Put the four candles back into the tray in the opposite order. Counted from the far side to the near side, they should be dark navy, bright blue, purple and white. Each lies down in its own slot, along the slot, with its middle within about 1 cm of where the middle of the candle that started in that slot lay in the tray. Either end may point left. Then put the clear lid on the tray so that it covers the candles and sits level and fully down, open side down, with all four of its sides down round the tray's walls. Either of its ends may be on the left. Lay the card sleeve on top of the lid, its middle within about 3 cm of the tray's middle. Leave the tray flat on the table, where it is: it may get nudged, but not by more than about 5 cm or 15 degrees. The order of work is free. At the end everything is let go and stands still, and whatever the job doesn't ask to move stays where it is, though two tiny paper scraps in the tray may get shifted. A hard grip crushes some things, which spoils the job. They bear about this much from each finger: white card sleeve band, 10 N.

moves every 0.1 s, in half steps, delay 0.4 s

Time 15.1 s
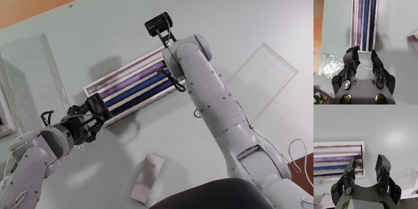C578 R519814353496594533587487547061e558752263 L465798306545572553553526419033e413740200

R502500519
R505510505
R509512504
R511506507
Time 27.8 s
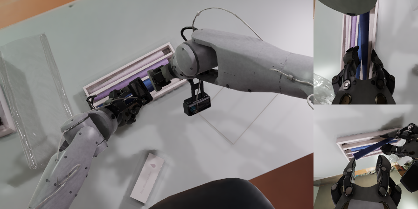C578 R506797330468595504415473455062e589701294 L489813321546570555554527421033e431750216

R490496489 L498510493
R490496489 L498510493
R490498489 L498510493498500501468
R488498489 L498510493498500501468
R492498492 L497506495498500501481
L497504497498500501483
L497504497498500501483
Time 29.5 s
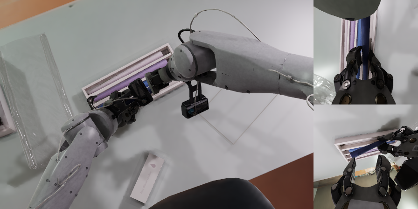C578 R505796328467594502416471454061e589701294 L489814320545571554554527420018e432750216

R528500571511506505500 L524476512498502508490
R526504570511506505500 L519476513495502511490
R524506570513504507500 L514476512492502517490
R523506567511504507500 L514476512491502518490
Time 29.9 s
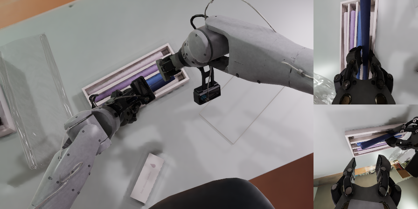C578 R512793338466594504416471454061e592699294 L489814320542574552554526420018e433750217

R522506563509504504500 L519478482485502509490
R516504560509504504500 L523480450480502499490
R512504552509504504500 L520482443481502495490
R507504529505502503500 L516498442477500494490
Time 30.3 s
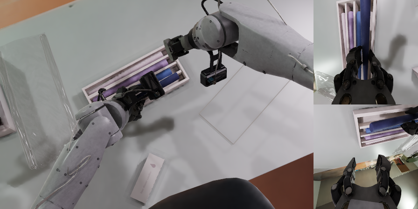C578 R517794352461591513416471454061e593701294 L491812321533582546550526417018e436749222

R501502506 L514508444475500494490
L514510450479502495490
L512516476490502498490
L509524496
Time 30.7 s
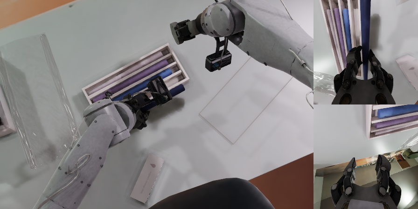C578 R521794363459589520416471455061e591704294 L495810310532589532549513414018e437749222

L506526499499500498490
L507522498
L506514501
L506510501
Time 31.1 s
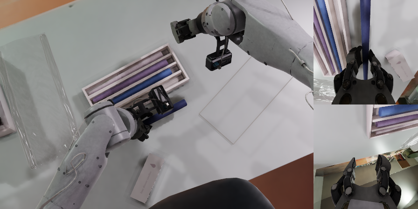C578 R521794363459589520416471455061e591705294 L496814302534592520548502412018e438750221

L505508503
L505508503
L505508503
L505506503e513506499
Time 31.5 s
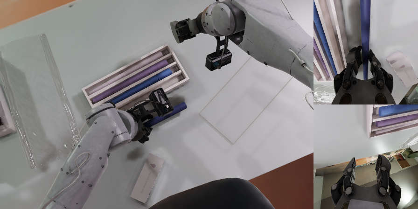C578 R521794363459589520416471454061e591705294 L496819301534592519548500412018e439751221

L505506503
L505500505500498498520
L505496505500498498520
L505494505500500498516
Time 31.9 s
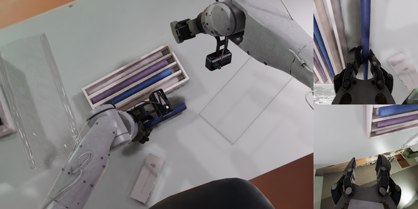C578 R520794363459589520416471454061e591705294 L496822301534592519548501412018e439751221

L505494505
L502494507
L502492507
L502494507
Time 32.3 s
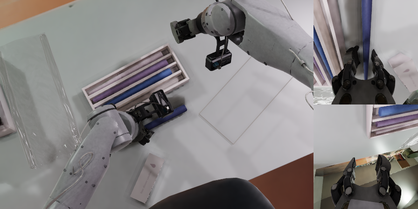C578 R520794363459589520416471454061e591705294 L496823301534592519548500412035e441752221

L503496505
L501496502
hold
hold
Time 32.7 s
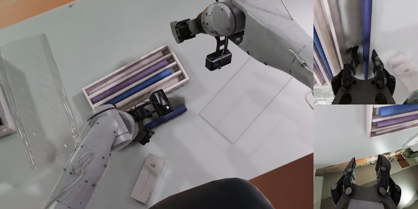C578 R520794363459589520416471454061e591705294 L496822301534592519548500412036e441752221

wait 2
R478518488 L500472500
R456534477 L500444500
R459534475 L501448504
R459532475 L499446504507498498500
R456536477 L498438501511498497500
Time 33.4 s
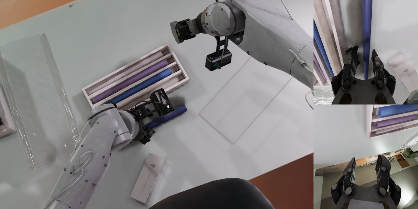C578 R520795363459589520416471454061e590705294 L497821301535592519548500412036e441752221

R448540469 L500432502512500495500
R453538474 L493438513511498497500
R458532477 L483440529511498497500
R465528481 L482446531511498497500
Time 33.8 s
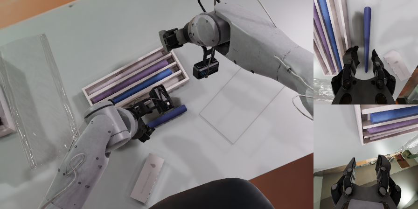C578 R511801359459589520416471454061e585709294 L497809302535591522549502413036e438751221

R482514489 L473468545511498497500e480480516
R494504499 L468486556511498497500e485478519
R501500504 L459496560511498498500
L463500559509498496500
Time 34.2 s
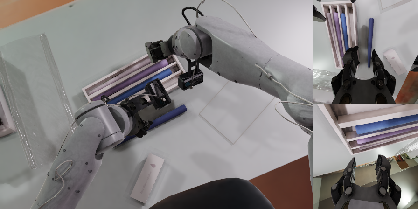C578 R502808353458589520416471454061e579713293 L495797306538588529550507413036e434749220

L460502562509498496500
L462500561509498496500
L464504561511498497500
L464510563511498497500
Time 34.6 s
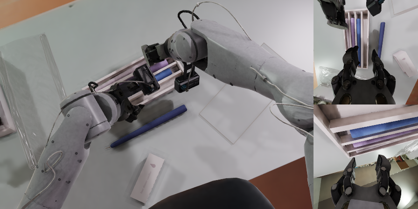C578 R501810353458589520416471454061e577714293 L489793317540584536550513415036e432746223

L466514555509498498500
L475534541509496498500
L486548525509498498500
L491554512505500497500e500494508
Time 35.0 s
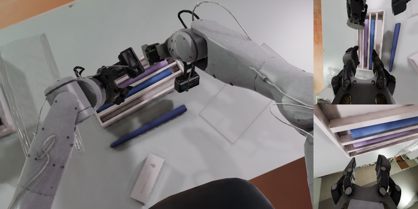C578 R501810353458589520416471454061e577714293 L482794329543579543552518416036e432743227

L492544508502500499500e500492508
L491536504504498501500
L498528501
L503528495
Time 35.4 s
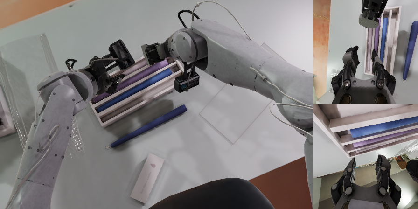C578 R501809353458589520416471454061e577714293 L477800338544575550553523419036e434741231

L503524497500500498500
L503520497
L501522494502500500500
L503520497
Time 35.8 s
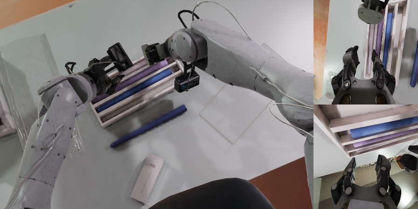C578 R501810353459589520416471454061e577714293 L476806339544573552554525420036e434741231

L501522494
L501516496
L503510497
L503506497
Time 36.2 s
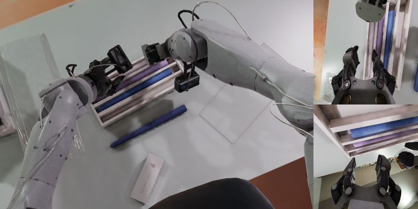C578 R501810353459589520416471454061e577714293 L476808339544572554554526420036e435742231

L502504499
L502506499
L503506497
hold
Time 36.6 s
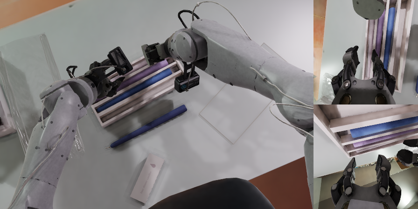C578 R501810353459589520416471454061e577714293 L476810339544572554554526420036e435742231

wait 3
R502506499 L500502498
R505514497502500499500 L500504498
R505516497 L499506498
R503516497 L498508500
R500512498 L498508500
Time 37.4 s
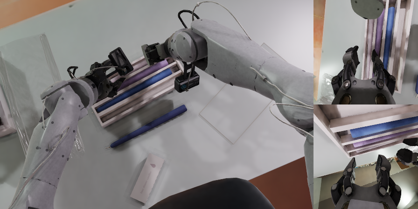C578 R501810353459589520416471454061e577715293 L476811339544572553554526420036e435742231

R500510500 L500506500
R500508502 L502504500
R500508502 L500506500
R498506500 L500506500
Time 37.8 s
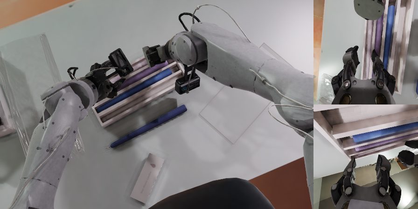C578 R502812352459589521416472454061e577716292 L476812338544572553554526420036e436742231

R497506497 L500508500
R493502496 L500508502
R491502496 L498510500
R489500493 L497510497
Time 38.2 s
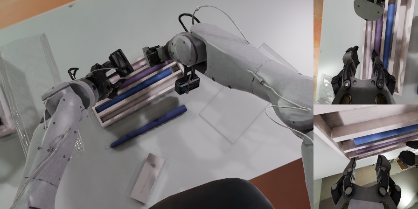C578 R501814353459589521416472454061e576717292 L476813338544572553554526420036e436742231

R487500493 L497510497
R487500493 L497508497
R485500492 L497508495
R487500493 L497510495
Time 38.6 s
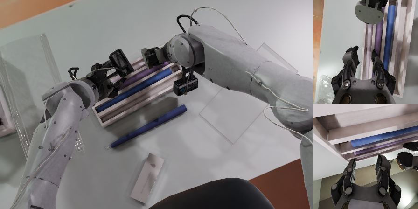C578 R500814352459589521416472454061e575717292 L477813339545571554554526420036e437742232

R489500493 L497508495
R493500496 L495508495
R493500496 L495508495
R495500497 L497508495
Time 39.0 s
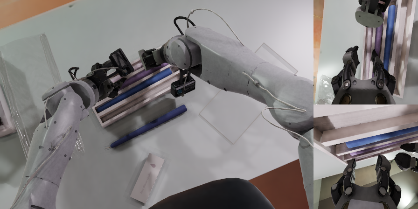C578 R498815351459589521416472454061e574718291 L477813339545571554554526420036e437742232

R495500497 L497508495
R495500497 L497510495
R495500497 L497510495
R495498497 L495508495
R495498497 L495508495
R493500494 L497508495
R491500494 L497508495
R491498494 L497508495
R493498494 L497508495
R493500494 L497508495
R493498494 L497508495
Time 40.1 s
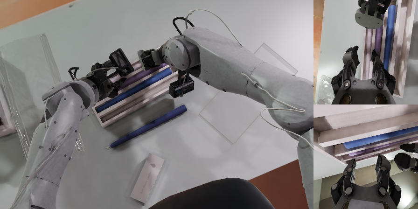C578 R498815351460589521415473454061e574718291 L477813339545571554554526420036e437742232

R493498494 L497508495
R493498494 L497508495
R493498494 L497508495
R493498494 L497508495
R491492494 L497508495
R491486494 L497508495
R491476494 L497508495
R489470493 L497508495
R487464493 L497508495
R486460490 L497508495
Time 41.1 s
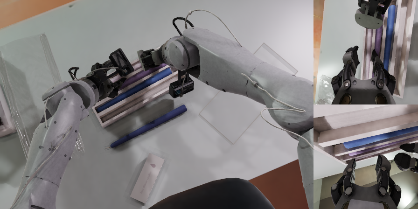C578 R498814351460589522415473455061e574717292 L477813339545571554554526420036e437742232

R484458488 L497508495
R482460487 L497508495
R482462487 L497508495
R481462485 L497508495
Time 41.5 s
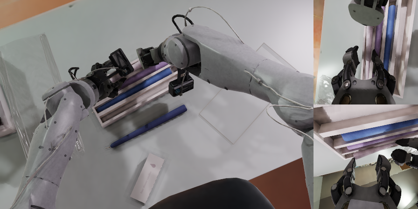C578 R497809351460589522415473455061e576714293 L477813339545571554554526420036e437742232

R479462485 L497508495
R480462483 L497508495
R483476484 L497508495
R487492486 L497508495
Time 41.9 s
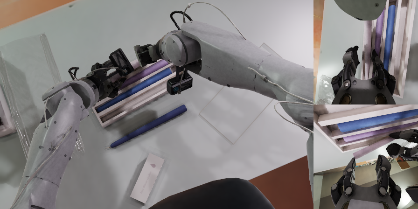C578 R496802350460589522415474455062e578709294 L477813339545571554554526420036e437742232

R491500487 L497508495
R493500488 L497508495
R493500488 L497508495
R493500488 L497508495
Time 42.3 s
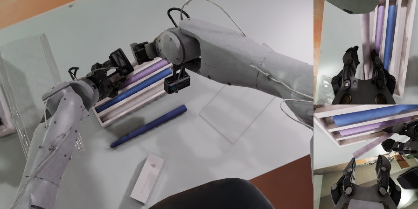C578 R494796349460589523415473455062e578706294 L477813339545571554554526420036e437742232

R493500488 L497508495
R493500488 L497508495
R491502487 L497508495498500501464
R491502487 L497508495498500501464
R494502490 L497506495498500500478
R499502496 L499506496500500500484
R499502496 L499506496500500500484
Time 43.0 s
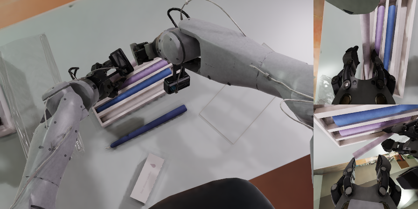C578 R494796349460589522415473455062e578706294 L477813339545571554554526420030e437742232

R499502496 L499506496498500500484
R499502496 L499504496
R499502496 L499504496
R499502496 L499506496
